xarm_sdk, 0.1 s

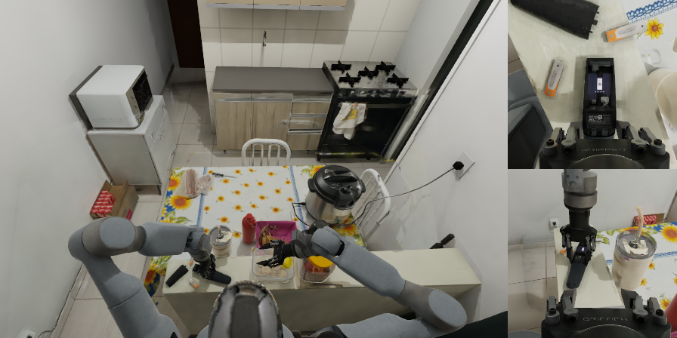R 347 -60 346, 16 75 -65, 98 -20 1, 62. L 345 150 173, -5 -13 -99, 94 -35 0, 45. Camera -101 3 1313, 70 -4 -72, -3 -100 3
right.set_servo_cartesian([347.5, -59.9, 345.9, 179.3, -49.6, 79.0])
right.set_gripper_position(514)
left.set_servo_cartesian([344.6, 149.8, 172.9, -179.8, 8.2, 69.7])
left.set_gripper_position(379)

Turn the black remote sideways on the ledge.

right.set_servo_cartesian([330.0, 11.3, 309.0, 179.8, -45.5, 80.0])
right.set_gripper_position(499)
left.set_servo_cartesian([344.9, 150.7, 169.9, -179.8, 8.2, 69.9])
left.set_gripper_position(210)
